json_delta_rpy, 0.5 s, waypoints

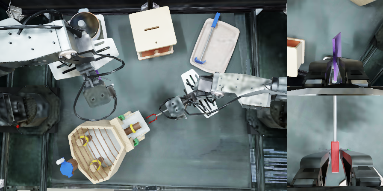R 49 -147 93, -6 7 -100, 88 48 -1, 14. L 131 165 242, 7 13 -99, -40 91 9, 5. Camera -1 5 702, 9 3 -100, 0 -100 -3

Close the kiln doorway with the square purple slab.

{"right": {"position": {"x": 0.1, "y": 3.7, "z": 4.8}, "rotation": {"roll": 1.1, "pitch": 0.1, "yaw": 0.3}, "grip": 0.00}, "left": {"position": {"x": -5.1, "y": 11.4, "z": 6.0}, "rotation": {"roll": -6.1, "pitch": 3.7, "yaw": 6.1}, "grip": 0.00}}
